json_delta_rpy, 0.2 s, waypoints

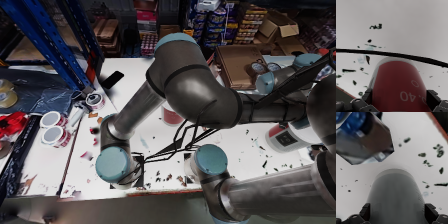R 64 -689 158, 30 29 -91, -70 71 0, 88. L 160 -594 160, -30 -30 -91, 71 -71 0, 88. Camera -111 6 757, 50 -6 -86, -6 -100 3

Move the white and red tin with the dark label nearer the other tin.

{"right": {"position": {"x": 10.0, "y": 13.5, "z": 2.8}, "rotation": {"roll": 0.5, "pitch": -0.5, "yaw": 1.0}}, "left": {"position": {"x": 1.6, "y": 7.6, "z": 5.1}, "rotation": {"roll": -0.8, "pitch": 0.4, "yaw": 0.2}}}
